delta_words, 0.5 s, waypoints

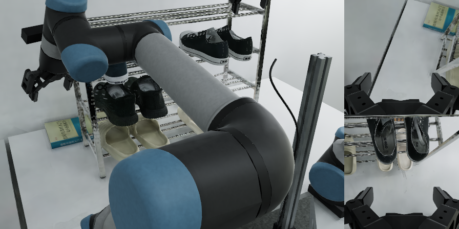R 225 226 1035, -2 93 36, 93 -12 35, 85. L -306 386 801, -36 87 34, 69 0 72, 85. Camera 787, 0 49 87, 100 0 0

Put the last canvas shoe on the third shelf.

done
